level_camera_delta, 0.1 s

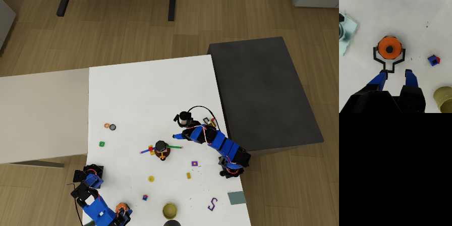R 32 695 174, -57 75 33, 53 3 85, 44. L -187 821 -151, 0 100 -1, 74 1 67, 33. Camera 894, -1 94 33, 100 1 0

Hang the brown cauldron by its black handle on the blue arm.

R500500500500500500499 L494501484500507500501
